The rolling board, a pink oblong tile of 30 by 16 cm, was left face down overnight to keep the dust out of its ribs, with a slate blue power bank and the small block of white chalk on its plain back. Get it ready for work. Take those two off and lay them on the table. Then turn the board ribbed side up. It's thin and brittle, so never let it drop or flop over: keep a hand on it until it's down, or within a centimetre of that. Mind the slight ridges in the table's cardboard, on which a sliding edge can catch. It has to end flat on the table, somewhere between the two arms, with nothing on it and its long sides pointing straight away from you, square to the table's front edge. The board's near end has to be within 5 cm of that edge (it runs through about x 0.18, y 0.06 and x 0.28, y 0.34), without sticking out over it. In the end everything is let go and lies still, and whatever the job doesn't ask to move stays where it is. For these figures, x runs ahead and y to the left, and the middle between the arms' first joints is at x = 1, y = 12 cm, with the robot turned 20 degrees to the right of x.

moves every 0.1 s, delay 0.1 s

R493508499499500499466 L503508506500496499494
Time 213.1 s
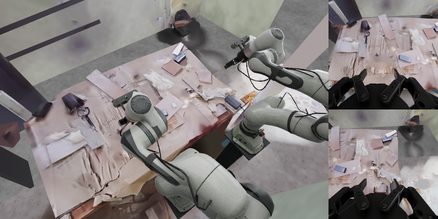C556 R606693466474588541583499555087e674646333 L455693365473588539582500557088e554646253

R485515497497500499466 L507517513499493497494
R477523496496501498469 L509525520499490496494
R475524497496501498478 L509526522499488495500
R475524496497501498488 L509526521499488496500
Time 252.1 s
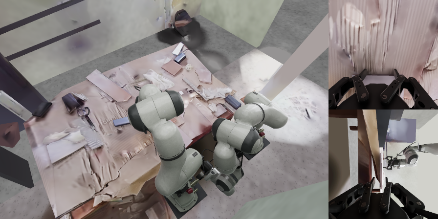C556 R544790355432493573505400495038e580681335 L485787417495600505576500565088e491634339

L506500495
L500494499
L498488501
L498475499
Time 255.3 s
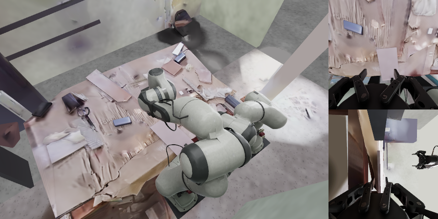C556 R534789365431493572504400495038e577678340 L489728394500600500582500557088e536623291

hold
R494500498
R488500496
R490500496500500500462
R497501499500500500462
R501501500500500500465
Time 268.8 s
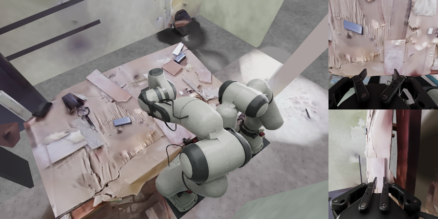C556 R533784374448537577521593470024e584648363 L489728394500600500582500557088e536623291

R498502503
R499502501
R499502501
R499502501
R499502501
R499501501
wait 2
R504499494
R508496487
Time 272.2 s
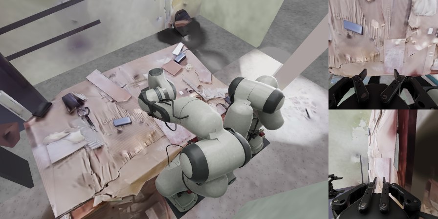C556 R540772363448537577521593469024e593640361 L489728394500600500582500557088e536623291

done
